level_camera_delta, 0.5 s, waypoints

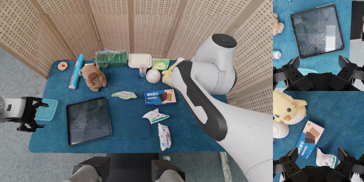R 251 604 259, 0 100 -1, 53 -1 -85, 85. L -433 596 101, 21 98 5, 5 4 -100, 85. Camera 880, 1 93 36, 100 -1 0

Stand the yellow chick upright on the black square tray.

R527541682501440500500 L366525507500494480500
